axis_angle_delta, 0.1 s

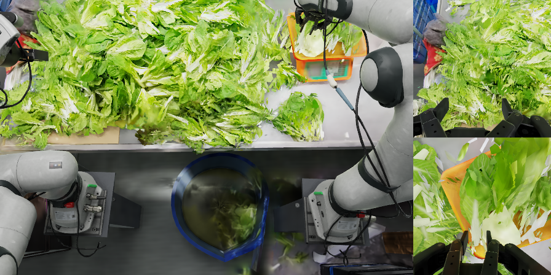R 623 -370 176, -4 3 -100, -28 -96 -2, 35. L 344 527 379, 45 -1 -89, -2 -100 1, 89. Camera -152 -13 1193, 31 1 -95, 3 -100 0

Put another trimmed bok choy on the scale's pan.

right position: -10.0 -2.6 0.4; rotation: -0.11 0.37 0.92 8.0; gripper: 4.3
